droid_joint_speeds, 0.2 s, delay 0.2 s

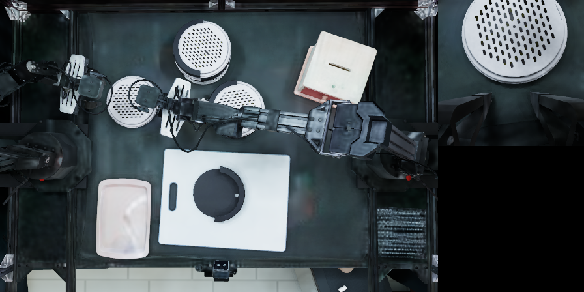R joints -11 43 -19 -8 28 13, 139 167 24, 17 58 -80, -96 29 0, 6. L joints 78 -11 61 -34 43 115, 180 346 18, -7 -39 -92, -98 22 -2, 50. Camera 2 -5 867, 3 1 -100, 0 -100 -1

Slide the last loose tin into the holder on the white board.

[0.00, 0.00, 0.00, -0.01, 0.00, -0.02, 0.93, -0.14, 0.01, -0.02, -0.03, -0.05, -0.11, 0.18]
